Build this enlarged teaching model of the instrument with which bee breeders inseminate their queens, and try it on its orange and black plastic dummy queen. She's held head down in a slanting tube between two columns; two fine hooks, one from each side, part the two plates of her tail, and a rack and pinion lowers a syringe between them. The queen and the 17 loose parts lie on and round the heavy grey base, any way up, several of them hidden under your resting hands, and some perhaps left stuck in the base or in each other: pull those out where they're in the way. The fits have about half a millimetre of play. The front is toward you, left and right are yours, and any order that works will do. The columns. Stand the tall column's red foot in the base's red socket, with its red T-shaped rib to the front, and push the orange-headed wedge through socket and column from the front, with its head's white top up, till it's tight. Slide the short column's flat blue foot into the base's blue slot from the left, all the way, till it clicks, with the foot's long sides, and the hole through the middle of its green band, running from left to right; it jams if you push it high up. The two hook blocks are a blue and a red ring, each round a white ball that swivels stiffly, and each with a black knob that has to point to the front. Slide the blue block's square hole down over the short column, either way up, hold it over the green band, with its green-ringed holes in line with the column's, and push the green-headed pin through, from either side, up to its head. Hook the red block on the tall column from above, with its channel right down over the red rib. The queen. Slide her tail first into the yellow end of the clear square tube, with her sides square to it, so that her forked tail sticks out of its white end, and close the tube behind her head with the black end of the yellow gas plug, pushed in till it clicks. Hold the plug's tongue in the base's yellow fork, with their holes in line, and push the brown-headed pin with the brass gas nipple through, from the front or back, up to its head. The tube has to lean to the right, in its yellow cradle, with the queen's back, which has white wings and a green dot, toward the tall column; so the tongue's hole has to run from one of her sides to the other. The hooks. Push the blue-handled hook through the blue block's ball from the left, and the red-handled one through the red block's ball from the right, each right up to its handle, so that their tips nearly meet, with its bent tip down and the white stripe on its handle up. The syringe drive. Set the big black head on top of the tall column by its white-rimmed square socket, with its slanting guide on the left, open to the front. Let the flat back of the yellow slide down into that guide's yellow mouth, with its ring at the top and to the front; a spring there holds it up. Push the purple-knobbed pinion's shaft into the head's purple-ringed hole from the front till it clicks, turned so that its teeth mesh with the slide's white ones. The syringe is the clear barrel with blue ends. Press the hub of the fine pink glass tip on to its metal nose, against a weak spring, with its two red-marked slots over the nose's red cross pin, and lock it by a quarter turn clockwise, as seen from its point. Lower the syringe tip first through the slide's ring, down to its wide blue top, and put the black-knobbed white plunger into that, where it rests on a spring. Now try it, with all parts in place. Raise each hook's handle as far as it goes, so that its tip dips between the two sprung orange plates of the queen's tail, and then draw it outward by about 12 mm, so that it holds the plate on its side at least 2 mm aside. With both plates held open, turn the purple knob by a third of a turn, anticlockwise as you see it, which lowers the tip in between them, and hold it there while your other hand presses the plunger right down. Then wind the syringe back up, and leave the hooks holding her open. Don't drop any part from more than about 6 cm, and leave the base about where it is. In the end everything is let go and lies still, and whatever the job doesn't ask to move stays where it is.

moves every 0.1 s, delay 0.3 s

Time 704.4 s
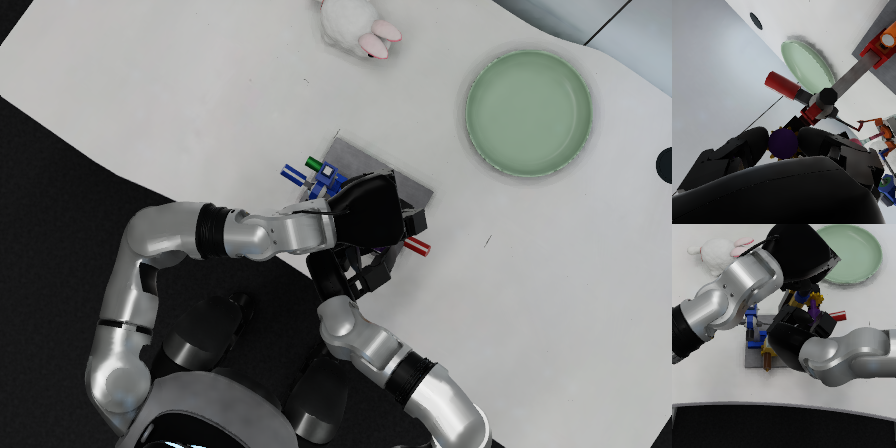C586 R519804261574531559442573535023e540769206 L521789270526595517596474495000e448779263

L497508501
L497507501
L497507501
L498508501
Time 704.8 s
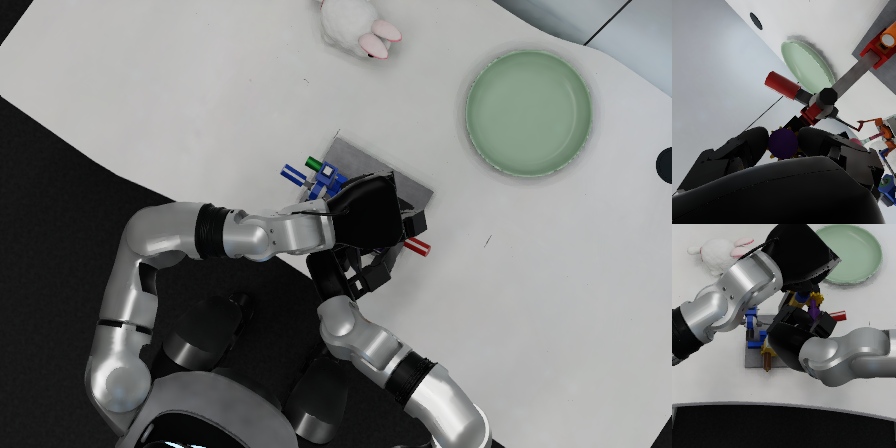C586 R519804261574531559442573535023e540769206 L521789270528594517596472494000e448779263

L498507501
L498506502
L498506501
L498506501
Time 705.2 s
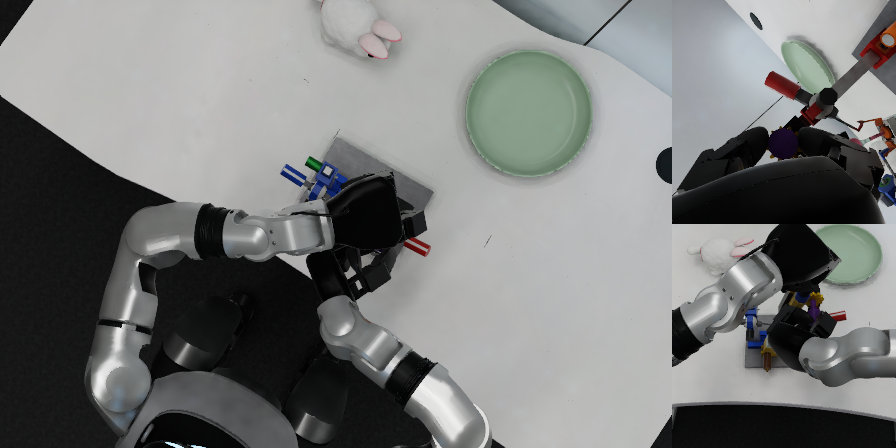C586 R519804261574531559442573535023e540769206 L521789270529594518596472494000e447779263

L498506501
L498506501
L498506501
L498506501
L498506501
L498506501
L498506501
L499500499
L501495498
L502490497
L504486496
L506481495
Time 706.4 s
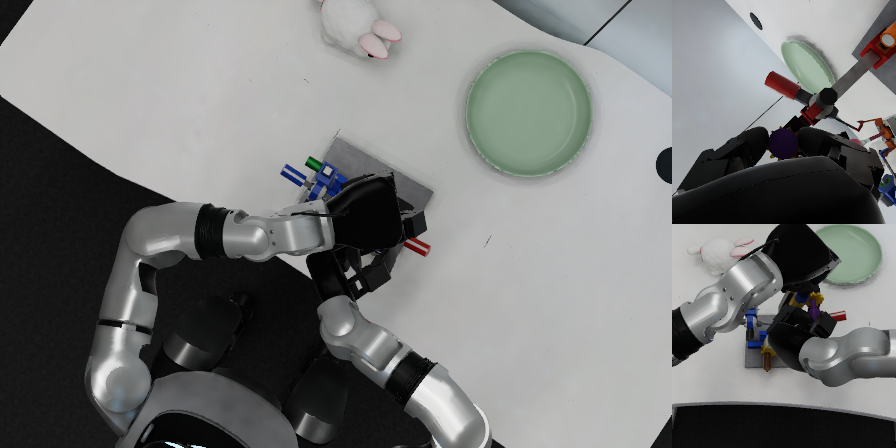C586 R519804261574531559442573535023e540769206 L520789270527595518596474494000e448779263

L507477494500501497500
R500501500504500506490 L508475494500501496500
R500501500507499513490 L508475494500501497500
R498500500510498518490 L508475494500501497500
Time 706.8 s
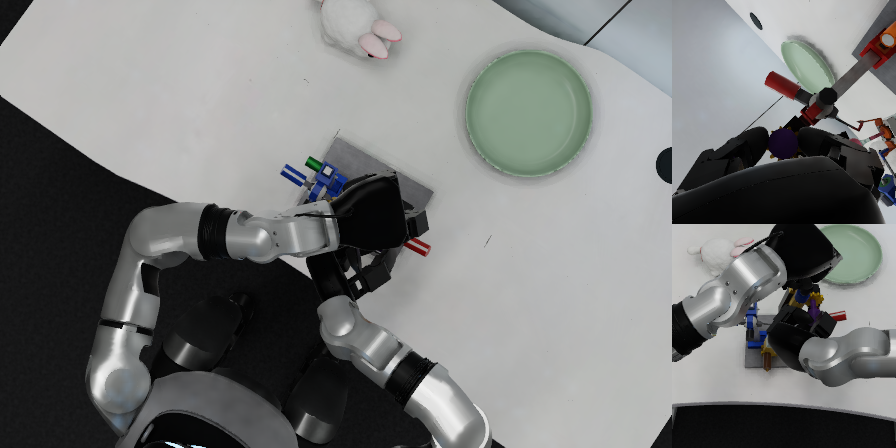C586 R519804261574531559442573535023e541770205 L521786270523596518597477496000e450776262

R497500500510497519490 L507475494500501497500
R496500500511497519490 L500480498499502497500
R497500500511497519490 L493483502500502497500
R497500500511497518490 L489485504500502497500
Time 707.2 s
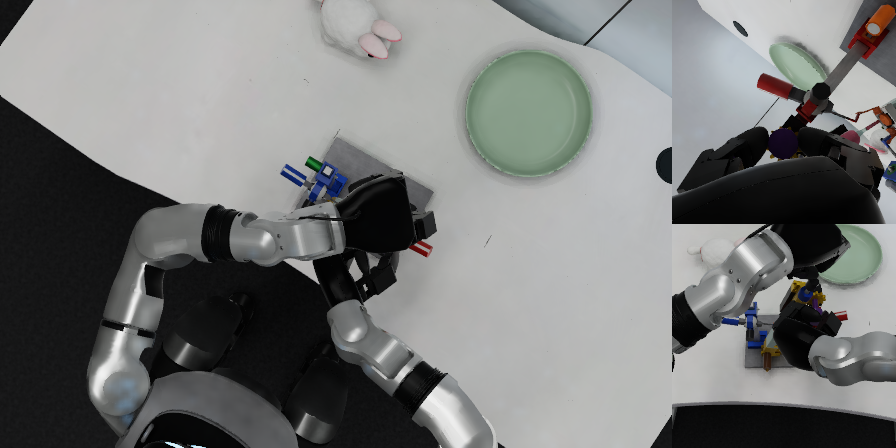C586 R520804261568538562430557543023e543772201 L523780269523595519597477496000e451773262

R497500500511497518490 L488486504500502497500
R497500500511497519490 L488488503500503497500
R497500499510498519490 L488488503500503497500
R498500499510498519490 L488487503500503497500
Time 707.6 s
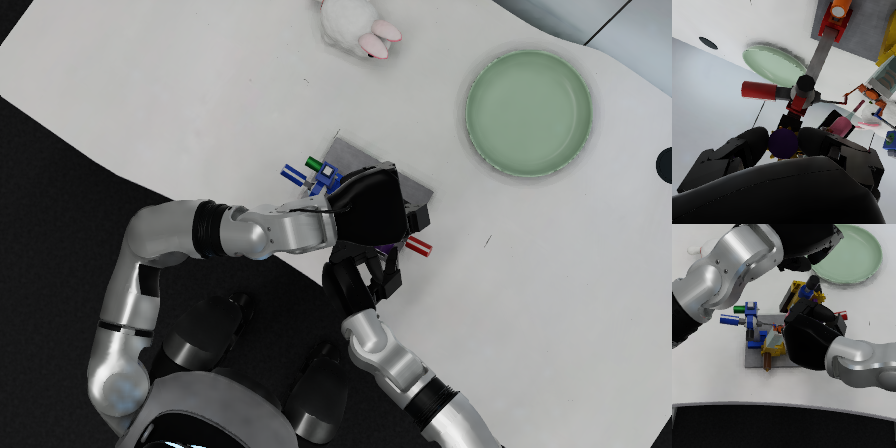C586 R519805262558544568418533547023e545777195 L519776272523595518597477496000e449771263

R498500499511498518490 L488487504500503497500
R498500499511498518490 L487487504500503497500
R498500499511498519490 L487488504500503497500
R499500500510498519490 L487488504500502497500
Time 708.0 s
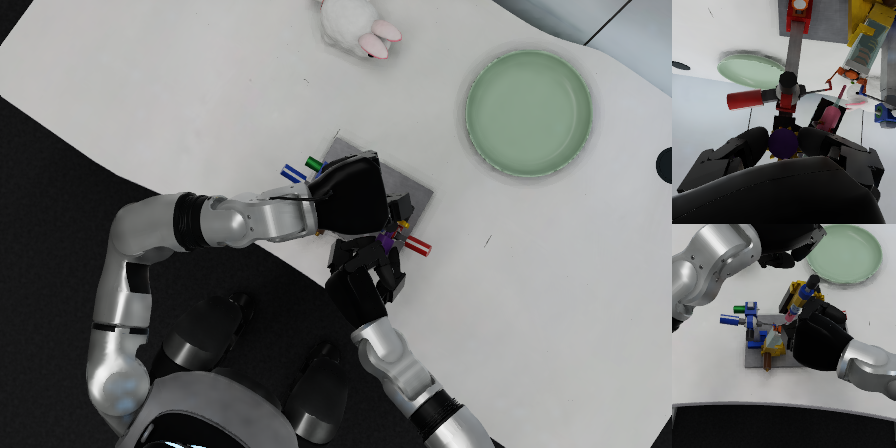C586 R519805262546548575413506549023e546782191 L513774275524595519597477496000e444771264

R499500500510498519490 L488488504500503497500
R498500500510499518490 L489488504500503497500
R498500499509499516490 L491488503500503496500
R498499499507499514490 L492489502500502496500
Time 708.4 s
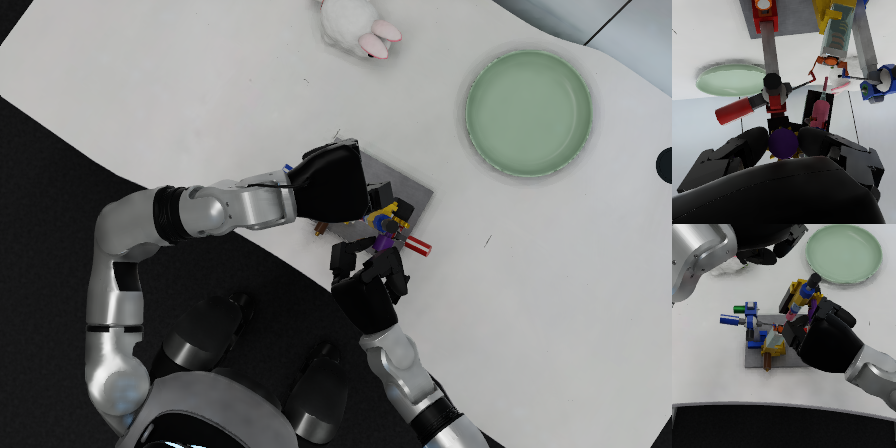C586 R519805262534546582414481547023e546788188 L508772278524595519597477495000e440770264

R499499499505499511490 L494490501500502497500
R498500499505499510490 L495491501500502497500
R498500499505498510490 L496491501499502497500
R498500499505498510490 L496490501499502496500
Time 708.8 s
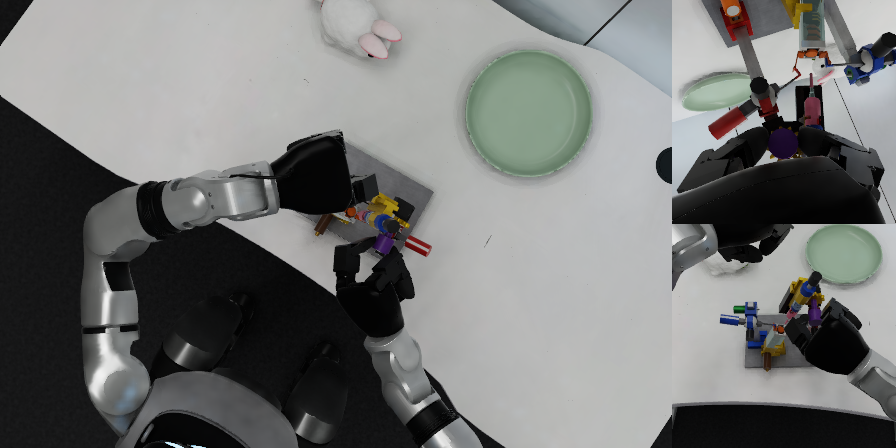C586 R519805262526544586419462544023e544792186 L504771280524595519597476494000e437769264

R498500499504499508490 L497491501500501497500
R497500499506499512490 L499492499500501497500
R497500499508499516490 L501493498500501497500
R498500499510498519490 L502493498500502497500
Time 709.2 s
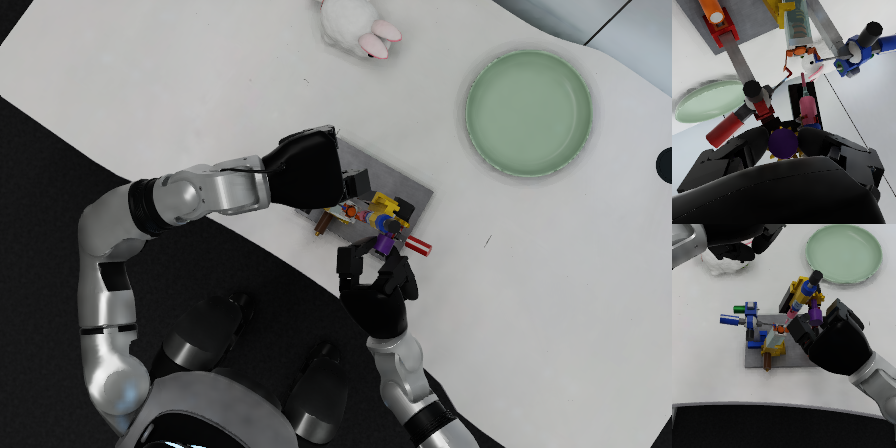C586 R519805262521541589423451541023e543795186 L502770281525595519597476494000e435769264

R499500499510498519490 L502493498500501497500
R499500499511498520490 L502493498499501497500
R499500499511499520490 L502493497499501496500
R499500499510499520490 L502493497500502497500
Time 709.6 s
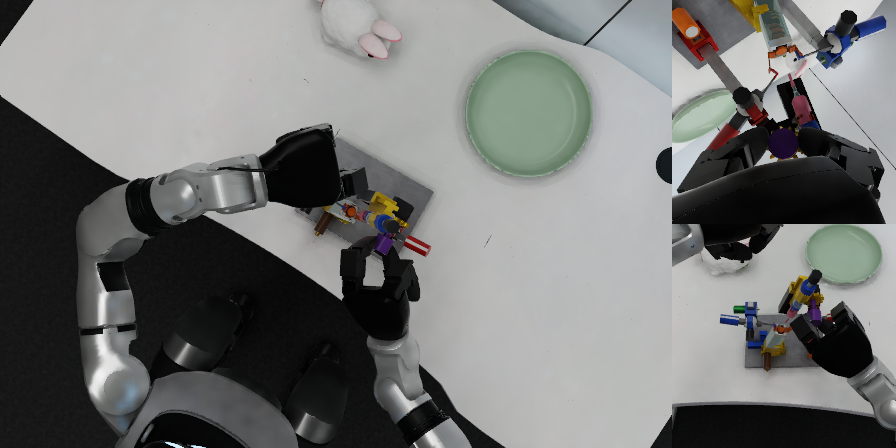C586 R518805262512534593434433534023e541800185 L501770281524595519597477494000e435769264

R499500499510498519490 L502495498
R498500499510498519490 L501498499
R498500499511498520490
R498500499511498520490
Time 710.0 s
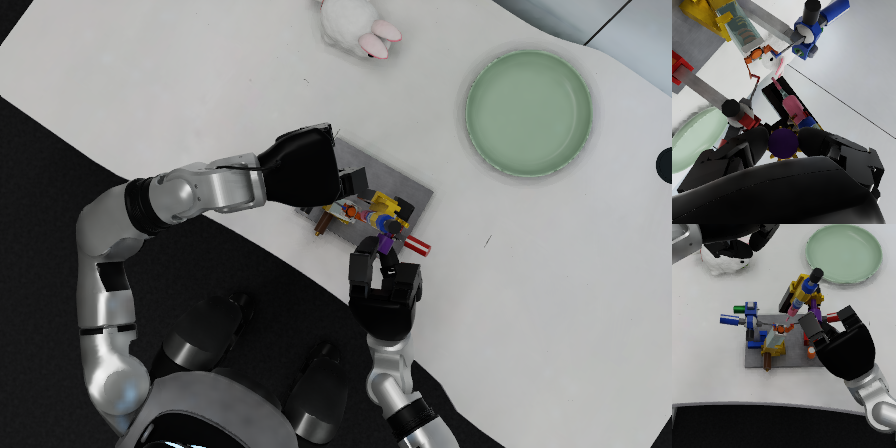C586 R518805262505524597452415524023e537806185 L502768281527595518596474493000e435769264

R498500498511497520490
R497500498507498513490
R497500498503498506490
R497500499
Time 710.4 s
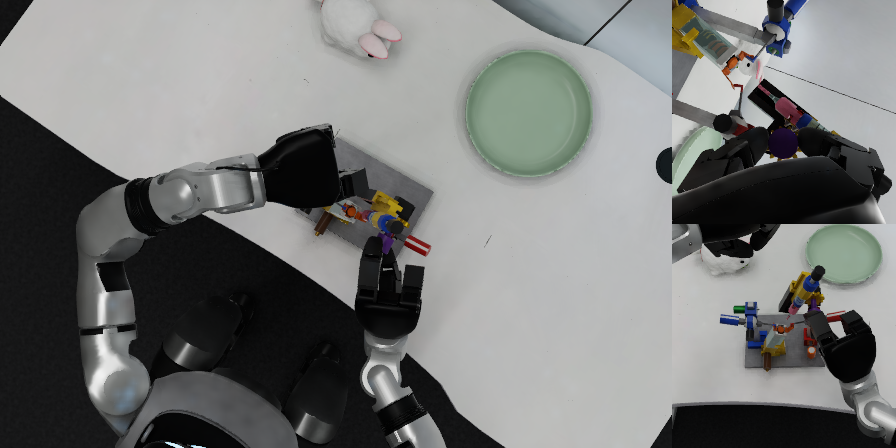C586 R518805262500511599474404511023e533810186 L502768281527595518596474492000e435769264

R496500498
R496500498
R496500498
R496500499
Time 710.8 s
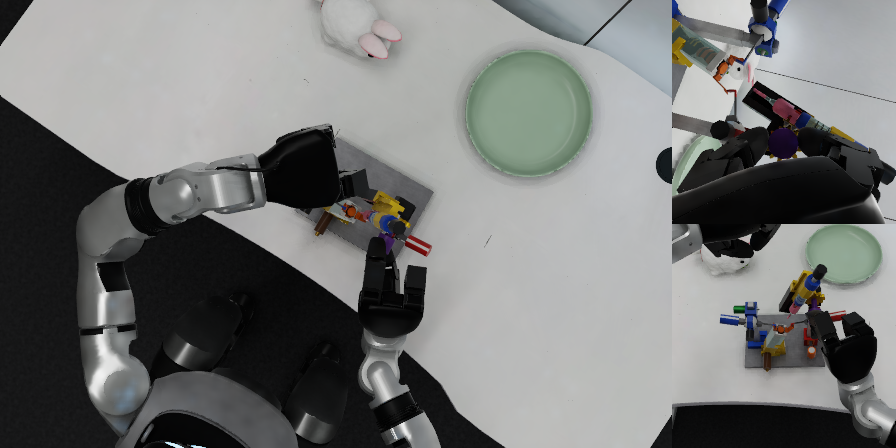C586 R518805262499509600478403508023e532811186 L502768281527595518596474492000e435769264

R497500499
R497500499
R498500499
hold
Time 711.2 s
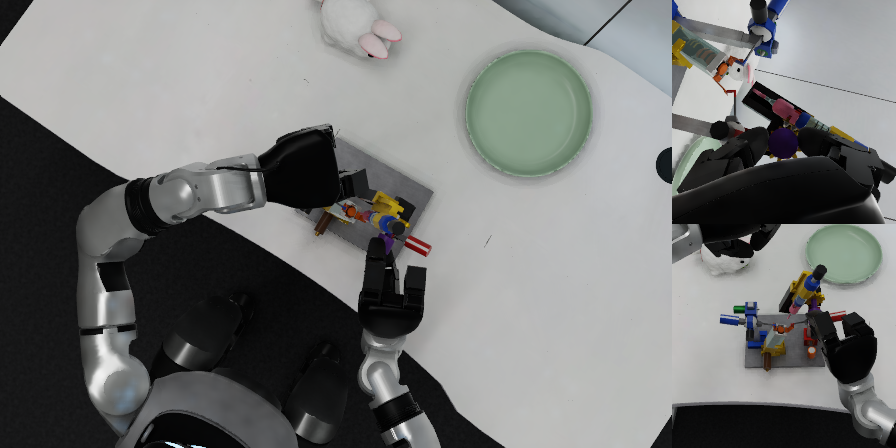C586 R518805262498509600479403508023e532811186 L502768281527594518596474492000e435769264

hold
hold
R499500500500500500519
R499500500500500500519
